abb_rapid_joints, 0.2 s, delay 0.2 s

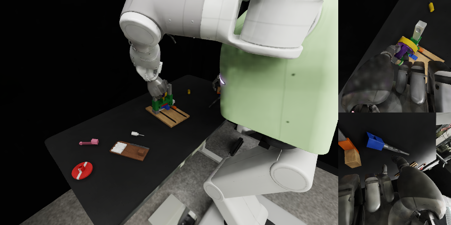R joints 115 -65 -85 94 -69 -43 11, 308 -365 61, 1 35 -94, -99 14 4, 29, tips -46 -77 197, -44 -114 198, -24 -79 96, -4 -83 91, 16 -88 80. L joints 108 -20 -46 72 90 -38 -32, 500 34 151, 40 -76 -51, -71 9 -70, 18, tips -42 81 194, -42 107 195, -25 76 99, -5 79 94, 14 82 85. Camera -67 610 564, 53 -62 -57, -76 -65 0
T_ROB_R: MoveAbsJ [115.1,-64.7,-84.8,93.7,-69.0,-43.0,10.6], vmax, fine, tool0;
T_ROB_R: g_MoveTo 28.9;
T_ROB_R: Set_thumb [-45.9,-77.2,197.0];
T_ROB_R: Set_index [-43.7,-113.7,197.7];
T_ROB_R: Set_middle [-23.9,-78.6,96.1];
T_ROB_R: Set_ring [-4.3,-82.7,90.7];
T_ROB_R: Set_little [16.3,-88.3,79.6];
T_ROB_L: MoveAbsJ [107.8,-19.8,-45.7,72.4,89.8,-38.0,-32.1], vmax, fine, tool0;
T_ROB_L: g_MoveTo 17.6;
T_ROB_L: Set_thumb [-41.6,80.9,194.4];
T_ROB_L: Set_index [-42.0,107.3,194.8];
T_ROB_L: Set_middle [-24.8,76.3,99.4];
T_ROB_L: Set_ring [-4.7,78.7,94.2];
T_ROB_L: Set_little [14.1,82.2,84.5];

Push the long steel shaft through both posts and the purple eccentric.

T_ROB_R: MoveAbsJ [119.4,-65.9,-90.9,92.3,-78.5,-44.9,9.9], vmax, fine, tool0;
T_ROB_R: g_MoveTo 30.2;
T_ROB_R: Set_thumb [-45.5,-77.9,196.8];
T_ROB_R: Set_index [-43.5,-113.0,197.5];
T_ROB_L: g_MoveTo 0.0;
T_ROB_L: Set_thumb [-42.0,80.1,194.8];
T_ROB_L: Set_index [-42.2,107.8,195.0];
T_ROB_L: Set_ring [-4.8,78.8,94.1];
